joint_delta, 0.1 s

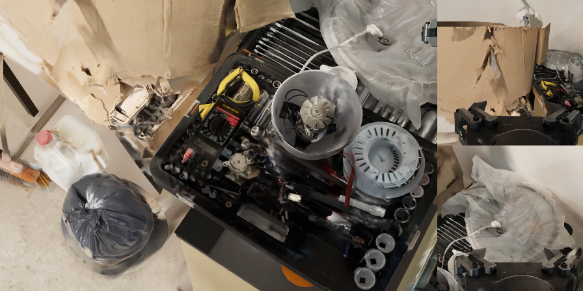R joints -107 -55 67 94 141 -30 19, 636 -178 212, 52 15 -84, 29 -96 0, 95. L joints 107 -66 -96 -118 -36 23 65, 304 428 186, 86 -40 -33, -42 -91 -1, 97. Camera 99 15 874, 38 12 -92, 29 -96 0

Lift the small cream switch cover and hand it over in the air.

R544486458537443473410482 L515545559465517494484482
